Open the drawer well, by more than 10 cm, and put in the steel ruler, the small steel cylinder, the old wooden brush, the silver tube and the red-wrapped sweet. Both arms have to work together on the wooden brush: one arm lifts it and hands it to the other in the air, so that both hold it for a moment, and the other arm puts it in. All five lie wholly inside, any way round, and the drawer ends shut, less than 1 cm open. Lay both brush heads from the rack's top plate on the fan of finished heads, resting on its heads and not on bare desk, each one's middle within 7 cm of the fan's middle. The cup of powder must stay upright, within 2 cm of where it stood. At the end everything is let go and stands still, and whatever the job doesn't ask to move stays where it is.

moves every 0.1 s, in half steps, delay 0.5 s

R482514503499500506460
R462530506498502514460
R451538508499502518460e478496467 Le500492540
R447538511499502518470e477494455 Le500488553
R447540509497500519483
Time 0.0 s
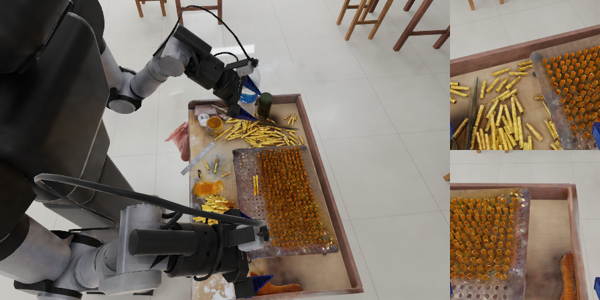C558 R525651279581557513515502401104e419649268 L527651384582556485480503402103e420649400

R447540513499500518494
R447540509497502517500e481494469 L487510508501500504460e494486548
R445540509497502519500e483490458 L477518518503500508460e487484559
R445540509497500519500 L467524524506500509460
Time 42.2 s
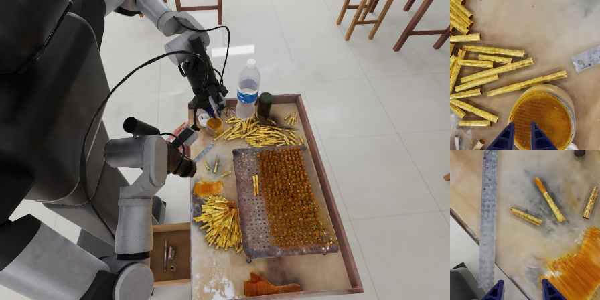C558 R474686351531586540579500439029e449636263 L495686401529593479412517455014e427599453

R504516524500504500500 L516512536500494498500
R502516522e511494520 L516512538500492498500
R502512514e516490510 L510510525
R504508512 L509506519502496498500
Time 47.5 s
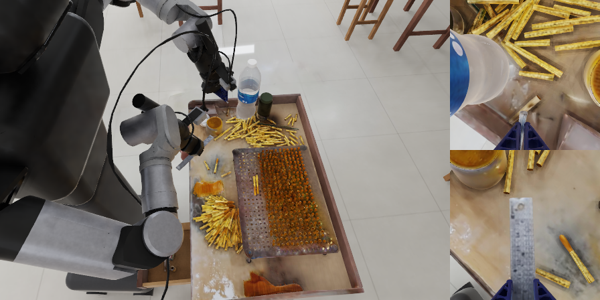C558 R480686368533585540577500437017e464625279 L502684419537592485421522442005e423593455

hold
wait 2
R502500477
R503500453
R502502437
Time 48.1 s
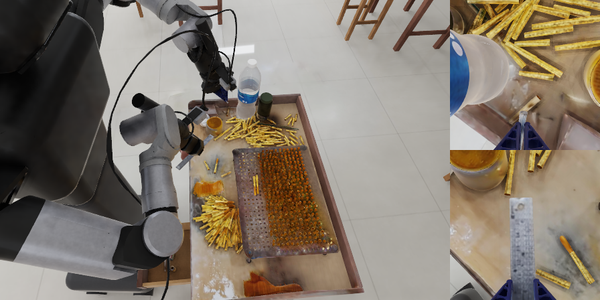C558 R480686368533585540577500437017e464625278 L502684419537592485421522442005e423593455

R498500436
R497500432
R493500432
R489500433
R485502434
R481502434e464498431
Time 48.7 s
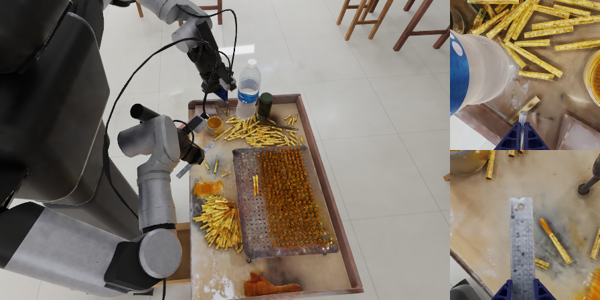C558 R481685357534585540577500436017e464624267 L502684419537592485421522442005e423593455

R477502435e461496431
R476502437
R474504437
R468506440 L490498477498504500496
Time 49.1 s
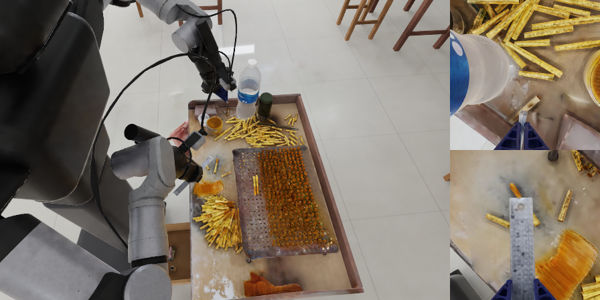C558 R479685343534585541577500436017e460622252 L502684419537592485421522442005e423593455

R466508443 L480494455496510503496
R464512443 L474492439495512505496
R464514443 L476490437494514503496
R460516444 L473490433494514503496
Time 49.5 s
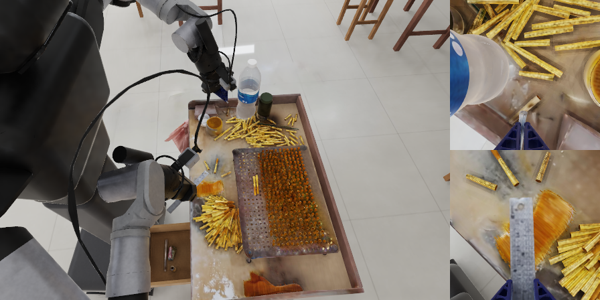C558 R475686329534585541577500436017e453619239 L502684419537592485421522442005e423594455

R458516442e437474451 L471492436495514505496
R456522442e434472454 L473490435495514505496
R458526442 L475490435494514503496
R472518464 L485494458496508503496
